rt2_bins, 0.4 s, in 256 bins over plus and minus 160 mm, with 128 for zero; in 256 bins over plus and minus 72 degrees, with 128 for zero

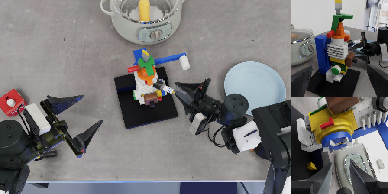R 381 -96 93, 60 80 -9, 38 -18 91, 24. L 264 137 221, 60 -79 -13, -80 -60 1, 80. Camera 2 6 878, 41 -1 -91, -2 -100 0

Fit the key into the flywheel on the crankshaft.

0 119 131 116 146 171 108 183 128 128 128 128 128 128 25
